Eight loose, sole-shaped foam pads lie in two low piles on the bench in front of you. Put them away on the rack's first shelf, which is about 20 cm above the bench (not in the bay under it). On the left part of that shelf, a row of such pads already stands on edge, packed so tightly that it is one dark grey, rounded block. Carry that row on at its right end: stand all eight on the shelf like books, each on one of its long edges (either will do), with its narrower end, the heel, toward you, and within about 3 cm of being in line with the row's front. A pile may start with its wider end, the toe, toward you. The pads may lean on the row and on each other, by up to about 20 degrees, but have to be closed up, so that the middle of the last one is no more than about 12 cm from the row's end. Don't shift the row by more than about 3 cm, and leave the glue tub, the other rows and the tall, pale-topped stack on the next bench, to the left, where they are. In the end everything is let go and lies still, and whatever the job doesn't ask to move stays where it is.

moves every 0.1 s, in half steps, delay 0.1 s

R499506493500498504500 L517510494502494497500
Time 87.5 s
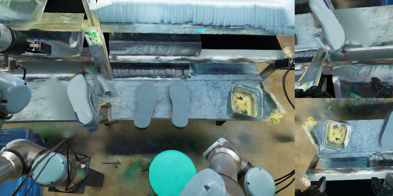C563 R624634348500588547400498503088 L402633360502587549400499504088

R499514486501498510500 L535520487501486494500
R499530472504494521500 L573548476503470486500
R500546463508492532500 L605570467507456479500
R506558460511492538500 L630594464511446472500
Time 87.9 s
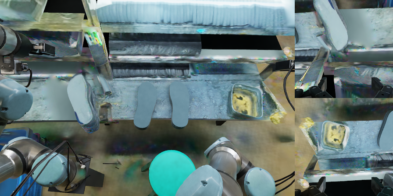C563 R624636346496588548400494502088 L406636359501587550400502498088

R513566464515492543500 L646610464514440467500
R522568469521496544500 L654622469518436464500
R531570474523498545500 L660628472520436461500
R539570476526500544500 L666634473522436460500
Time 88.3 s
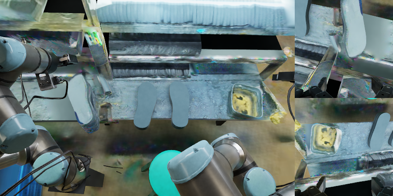C563 R625644342480583551403478498088 L422648354499584554404515475088

R545570477529500543500 L674638471526436457500
R549570477529502543500 L678640464531438456500
R552570476531502543500 L682640457534438455500
R549568474531504543500 L683640446539438455500
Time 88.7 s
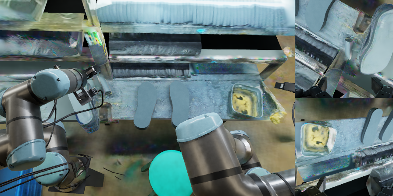C563 R630653339465572560408461494088 L441663352497580560417532454088

R547566473531504543500 L685640435541438454500
R542562470532502541500 L680636424547438453500
R535558469534502542500 L677634413550436452500
R529554468535500540500 L670632400555434450500
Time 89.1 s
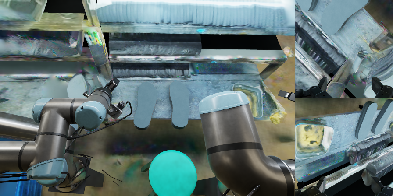C563 R636661335454557568417446489088 L460677346494572569435550443088

R523550467536500538500 L666630391559432451500
R517544466536500538500 L659628382564432451500
R512538466537500537500 L655628373569430449500
R505532466537500537500 L652630367572430449500
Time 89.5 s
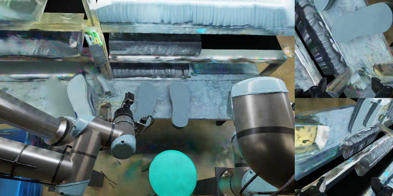C563 R639667332446538575426435480088 L476690337486560579458568440088

R501526466538500535500 L648634361576430446500
R497518469538500535500 L639640360576434446500
R496512470537498532500 L631642362575440448500
R496508475531500526500 L608626384564452455500
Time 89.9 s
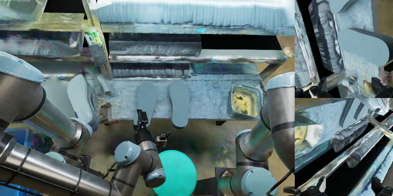C563 R640671328442518579437429469088 L492702323474543586485587452088

R495504481523500520500 L582608406552464465500
R496502486516500513500 L552574440534478476500
R498500492510500508500 L529546464519488486500
R500500496505500503500 L515524481511494492500
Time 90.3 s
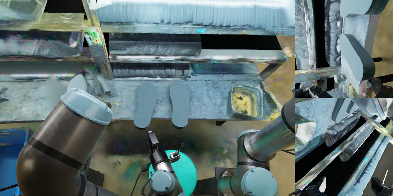C563 R639671325440503580444427461088 L503716311465527589508596474088

L508512490505496496500
L503504495
hold
hold
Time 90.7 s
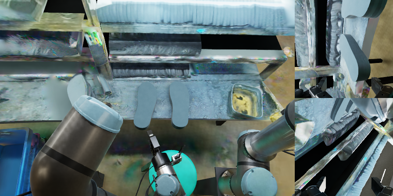C563 R639671325440502580444427460088 L504718310464526589510597476088

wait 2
L498514508505500503500
L493528517511500504500
L487558536525500512486
L480586553537500516486
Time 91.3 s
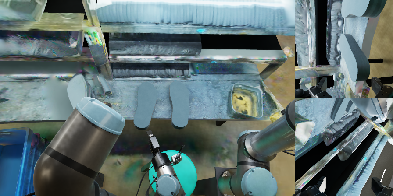C563 R639671325441502580444428460088 L504719310463524590509597478088

L472594571540502518480
L467594585541502516480
L464570585530502512491
L464546585518500508494
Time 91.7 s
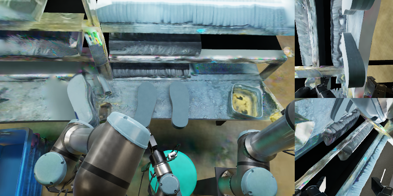C563 R639671325441502580444427460088 L500731319462505593502600495069

L471526569511500504460
L476514555505500503460
L484506537502500501460
L490504522502500501460
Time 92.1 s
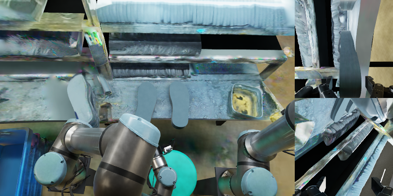C563 R639671325441502580444427460088 L497734327462500593500600500062

L493502512500500500460
L496502507500500500460
L497500505500500500471
L498500503500500500472
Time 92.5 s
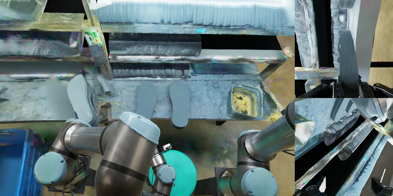C563 R639671325441502580444427460088 L497734328462500593500600500028

L498500503500500500474
L499500502500500500474
L499500502500500500474
L503488499
L505476498
L512452495
L518432492
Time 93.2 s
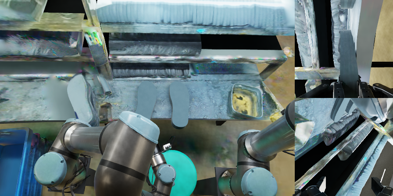C563 R639671325441502580444427460088 L497733329462500593500600500027

L518432492
L518438492
L513456493
L509472496
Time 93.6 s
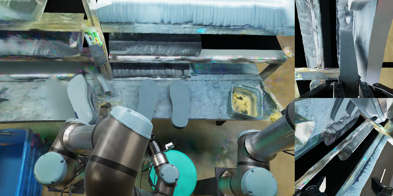C563 R639671325441502580444427460088 L499725328462500593500600500027

L505484496
L504492497
L501496498
hold
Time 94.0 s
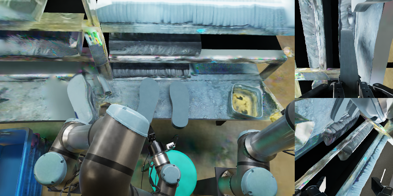C563 R639671325441502580444427460088 L499723328462500593500600500027

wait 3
L516490504497504494490
L532480509493508487490
L568454517484516471490
L597430524478522458490
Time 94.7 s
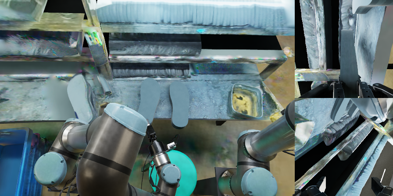C563 R639671325441502580444427460088 L501721328464502593503600499027

L622410527474528444490
L637396526471532436490
L648386523473532430490
L652378518475534426490
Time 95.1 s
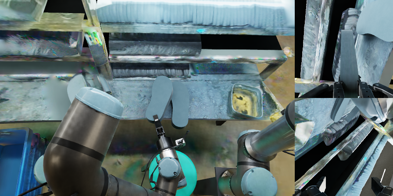C563 R639671325441502580444427460088 L517711331478521595526595485027

L657370518477532426490
L660362520481530423490
L658354533485524423490
L654346544490518423490
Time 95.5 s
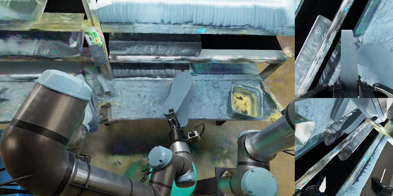C563 R639671325441502580444427460088 L534698332497533594548583472027

L643346568491510422490
L634346588492502420490
L618368613487494420490
L605390632483490420490
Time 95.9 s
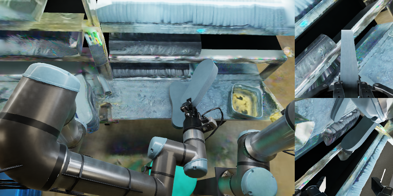C563 R639671325441502580444427460088 L552681339514536592571562465027

L597422650475486422490
L592448663470486422490
L590468676469482423490
L589482686470480426490
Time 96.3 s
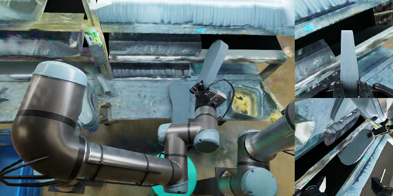C563 R639671325441502580444427460088 L566670358522540589590527465027

L580492698474470431490
L571498706479460436490
L548506705487448445490
L528514701492438452490
